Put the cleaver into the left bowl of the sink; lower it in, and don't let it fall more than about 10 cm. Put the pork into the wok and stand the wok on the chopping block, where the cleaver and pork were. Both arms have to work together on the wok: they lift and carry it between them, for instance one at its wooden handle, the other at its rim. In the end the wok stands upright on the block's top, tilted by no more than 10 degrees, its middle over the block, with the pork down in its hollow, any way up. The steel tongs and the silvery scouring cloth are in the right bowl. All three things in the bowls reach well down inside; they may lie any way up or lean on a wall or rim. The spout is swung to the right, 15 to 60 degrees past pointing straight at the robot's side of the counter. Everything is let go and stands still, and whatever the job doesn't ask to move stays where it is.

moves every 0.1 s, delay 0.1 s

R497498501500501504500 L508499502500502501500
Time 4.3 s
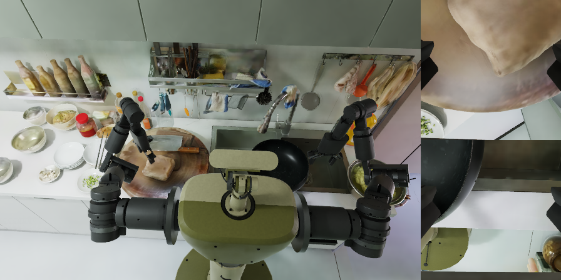C551 R622757420500600502600500495079e652720379 L416759433503600497566496425078e387725402

R495497500500501509500 L516499505500505501500
R489493502501501517500e519499487 L531497510499509502491e508481515
R484490504502502523500e523501482 L543496514499512503491e515473521
R484489505502503525500 L548495516500513504487
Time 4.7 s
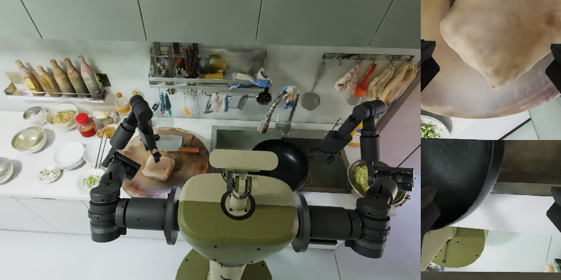C551 R618755422482598505598518493079e655721377 L425758436500600496559497419072e391721405

R483489504501503525500 L549495516500514504495
R483489504501503525500 L548494515499514504491
R483489504502503525500e506518480 L548494515499513504494e539472515
R488492503501502519500e505514484 L536496511500509503494e529478510
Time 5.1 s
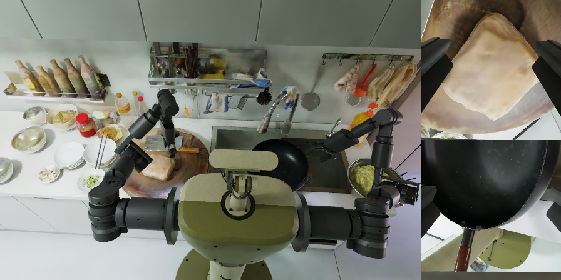C551 R609749425444582511582557490079e659727370 L447756442491600496540499408056e406711413

R493495501500501513500 L524497508500506501500
R497497499500501506500 L512499504500503500500
L504499502
L500501500
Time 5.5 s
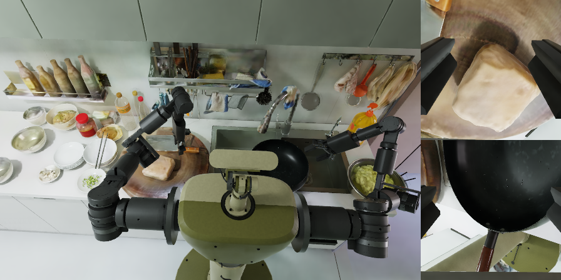C551 R608748426436576512575565490079e660730366 L453755444491599496535500406056e413706415

hold
hold
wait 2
L500510499
L500520498500501500500
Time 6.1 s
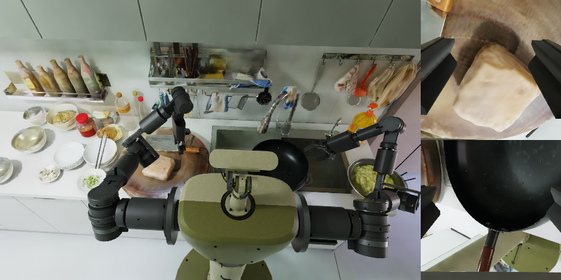C551 R607748425436576512575565490079e660730366 L453756444490599497535500406056e412708414

L499533495500503500500
L498542493500503500500
L491539492499502501500
L484532491499502501500
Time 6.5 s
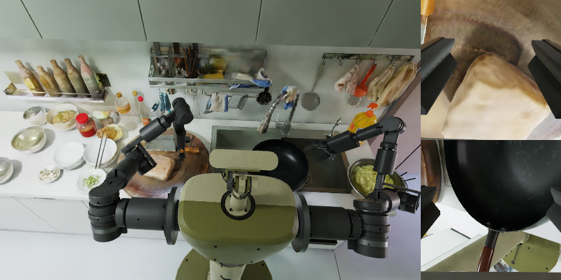C551 R607748425436576512575565490079e660730366 L452771441489599497531500405056e408716411

L475517490
L469506488e475516488
L467501489e474513488
L467502489
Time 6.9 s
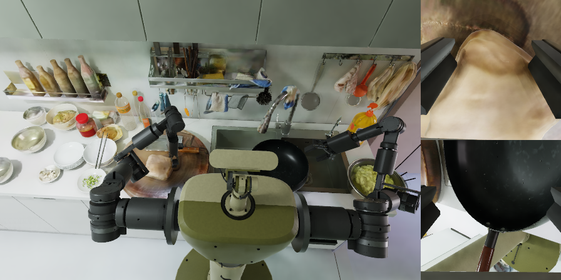C551 R607748425436576512575565490079e660730366 L441775438491600497530500405056e398723407

L466502489
L466502488
L465502488
L465502488
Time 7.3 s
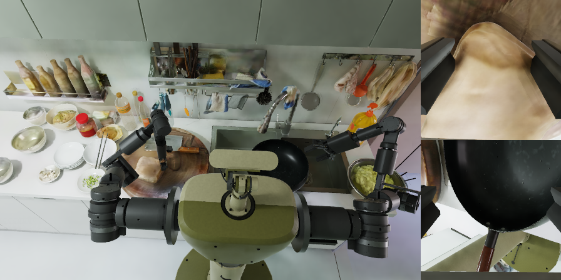C551 R607748425436576512575565490079e660730366 L427776434491600498530501405056e387725402

L466501488
L466501488
L466502489
L466502488
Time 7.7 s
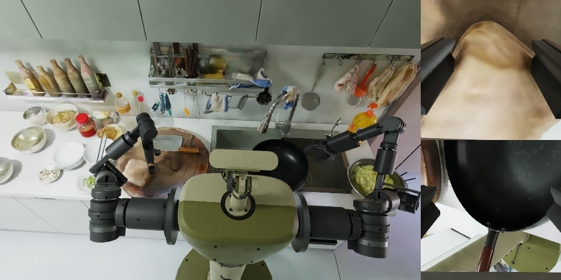C551 R607748425436576512575565490079e660730366 L414776429491600497530500404056e375726396

L471501490
L476501491498499500500
L487501495
L495500498
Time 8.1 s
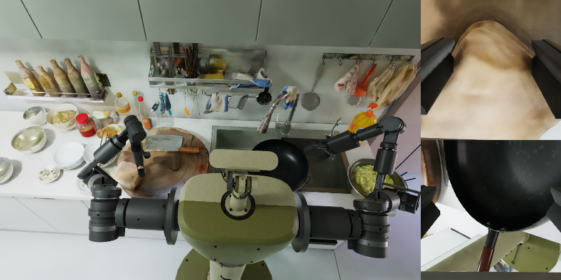C551 R607748425436576512575565490079e660730366 L405776426491600496530499405056e368725391

hold
hold
L506492502
L512483504
L525470511502495500500
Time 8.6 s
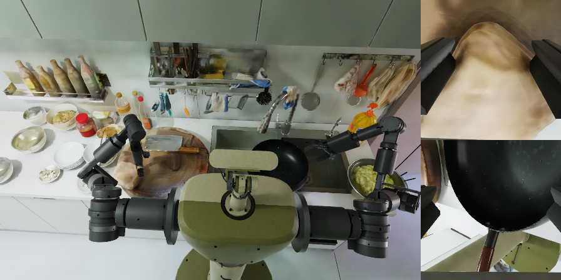C551 R607748425436576512575565490079e660730366 L406773427490599495531499405056e371723394

L535462516503488500500
L533473518504477500500e526479527
L526488518506468501500e518485517
L523495518506466501500
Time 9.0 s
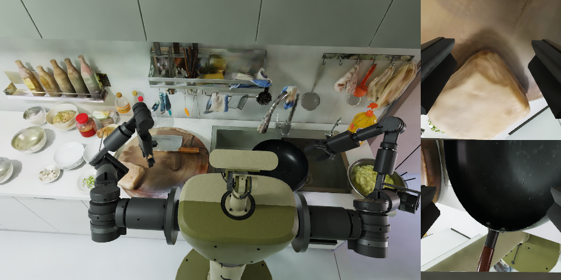C551 R607748425436576512575565490079e660730366 L418763433490599498561504421056e382718403

L524495519506465501500
L523495518506464501500
L523495518506465501500e522493511
L523496518506465500500e521491510
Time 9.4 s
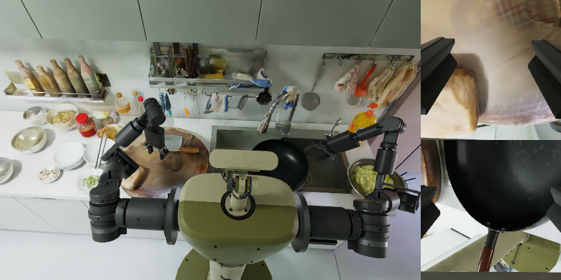C551 R607748425436576512575565490079e660730366 L427761439489599500591510460056e391717408

L522495519507465500500
L523496518506465501500
L523496518506464501500
L523495518506464501505
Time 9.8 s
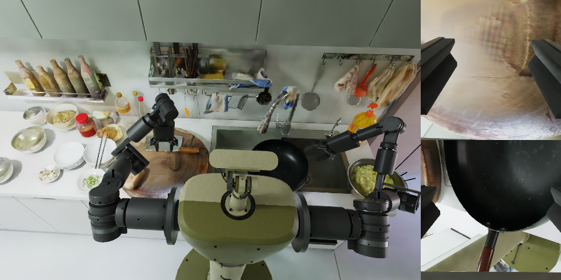C551 R607748425436576512575565490079e660730366 L438760448487599504597512522055e404714411

L523495518506465501505
L523495518506465501505
L523495517506464501500
L524495517506464501500
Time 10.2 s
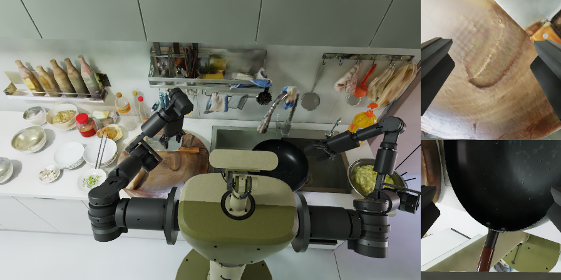C551 R607748425436576512575565490079e660730366 L446758454483598504575511565059e417711413

L524495518506465501500
L523495518506466500500e529476502
L523495517506466500500e528472501
L516496513505475501500
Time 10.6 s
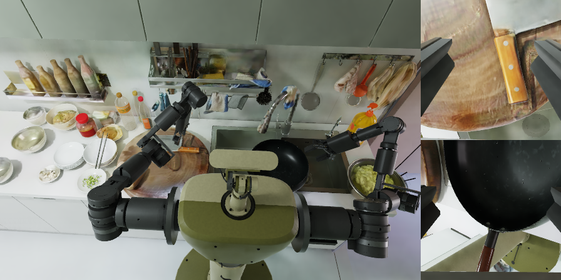C551 R607748425436576512575565490079e660730366 L457756463480598502523503597059e431703414

L512496509503484501500
L506498504501492500500
L503498502
L500500500
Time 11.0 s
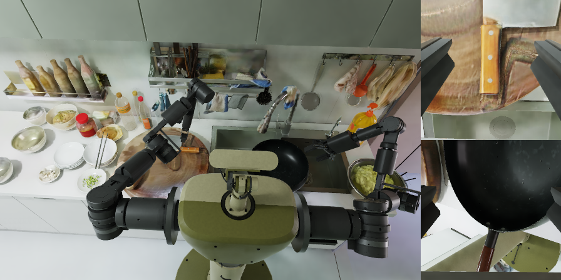C551 R607748425436576512575565490079e660730366 L460755465479598501509500600059e436697413

hold
hold
hold
hold
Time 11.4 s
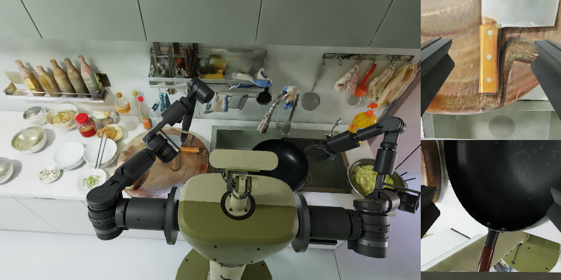C551 R607748425436576512575565490079e660730366 L460755465479598502509500600059e437698413

L499511500501500503500
L497521499501500506500
L495534498500500510500
L494544498501500513500
L495545497501500513500
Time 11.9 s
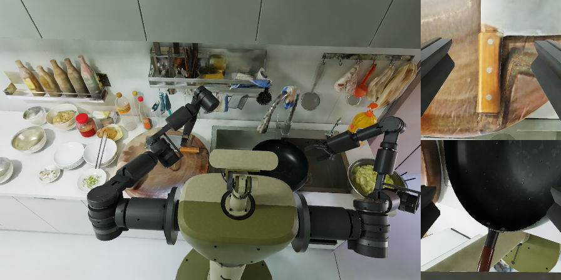C551 R607748425436576512575565490079e660730366 L458766465468595503509500600059e440701412

L495543497501500512500e522504491
L498531499500500506500
L500521500
L500510500500500500460
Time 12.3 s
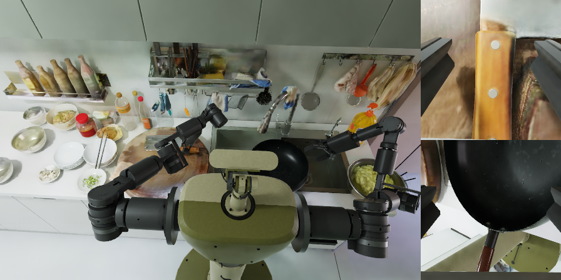C551 R607748425436576512575565490079e660730366 L456782464457590503508500600059e447703408

L500503500500500500460
L500500500500500500460
L500500500500500500470
L500500500500500500470
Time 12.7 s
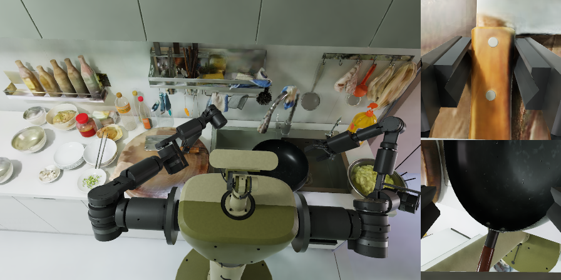C551 R607748425436576512575565490079e660730366 L456783464457590503509500600032e447704408

L500500500500500500470
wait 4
L504493494501502500490
L507486488501505500490
L511479479500509501490
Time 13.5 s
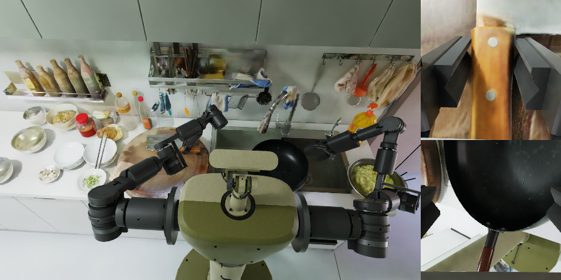C551 R607748425436576512575565490079e660730366 L459781462458590506513499599032e445707408

L516473473500512501490
L527481479500521499490
L534492486501528498490
L537498489501530498490
